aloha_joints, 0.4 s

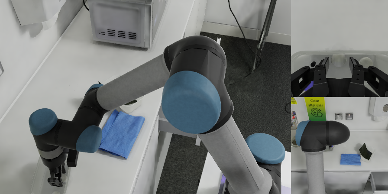R joints -175 -60 101 -132 -90 167, 594 186 25, 0 1 -100, -31 95 1, 42. Camera 128 665 1041, 23 -65 -72, -94 -33 0
[-3.058, -1.043, 1.770, -2.303, -1.567, 2.912, 0.49]

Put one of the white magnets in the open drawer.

[-3.057, -1.041, 1.772, -2.304, -1.571, 2.914, 0.00]
